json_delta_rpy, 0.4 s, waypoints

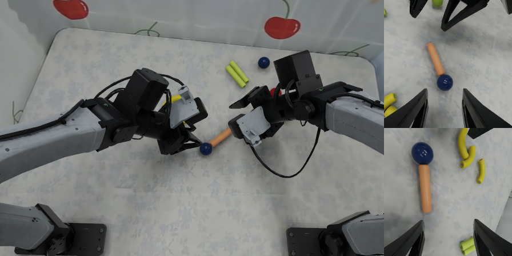R 287 -105 89, 21 60 -77, 67 49 56, 60. L 231 9 99, 9 -71 -70, -92 -32 21, 43. Camera -11 2 696, 40 2 -92, 2 -100 -1

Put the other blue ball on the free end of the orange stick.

{"right": {"position": {"x": 96.4, "y": -71.7, "z": 32.0}, "rotation": {"roll": -2.4, "pitch": 18.6, "yaw": -27.1}}, "left": {"position": {"x": 17.2, "y": -50.2, "z": -22.5}, "rotation": {"roll": 12.8, "pitch": -7.3, "yaw": 18.7}, "grip": 0.43}}
